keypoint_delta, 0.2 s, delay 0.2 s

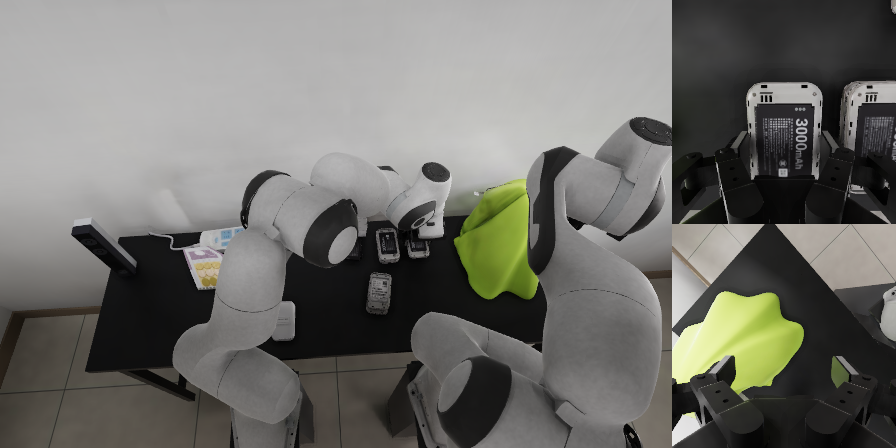R 470 778 438, 2 100 2, -65 3 -76, 85. L 225 1087 599, 1 100 -1, -100 1 -5, 60. Camera 1129, -2 85 52, 100 2 0

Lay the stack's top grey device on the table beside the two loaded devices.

R500500500500500500500500500 L506520505537498505458500501
